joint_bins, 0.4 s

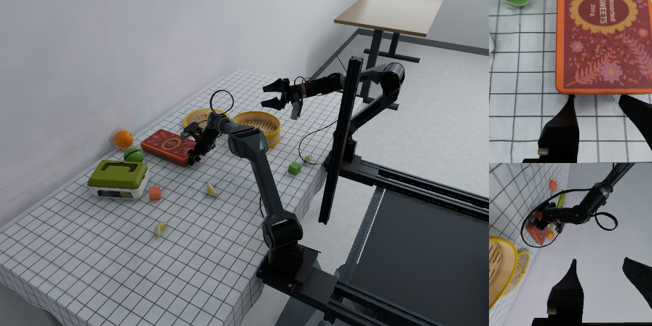R joints -3 56 -25 -71 -44 -52, 279 -158 260, 76 65 -5, -19 30 93, 73. L joints -37 137 -114 24 49 -48, 488 13 21, 48 1 -88, -2 -100 -3, 74. Camera -213 932 875, 37 -70 -61, -88 -47 1

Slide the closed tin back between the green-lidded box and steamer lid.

128 128 128 128 128 128 189 116 87 173 144 126 106 191
